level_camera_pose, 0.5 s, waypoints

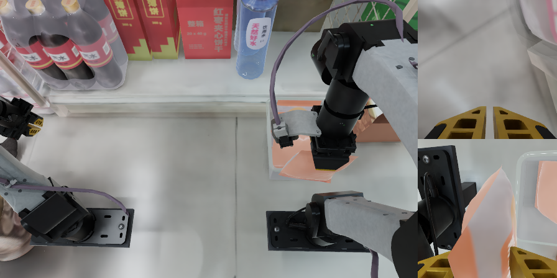R 192 524 210, -1 97 -23, 7 23 97, 29. L -503 708 382, 13 97 21, 47 -24 85, 4. Camera 783, -3 90 43, 100 3 0
R548631303499597477507523597029 L374677346513597521547476585004

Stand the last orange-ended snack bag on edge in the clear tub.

R550629312500598481503519598027
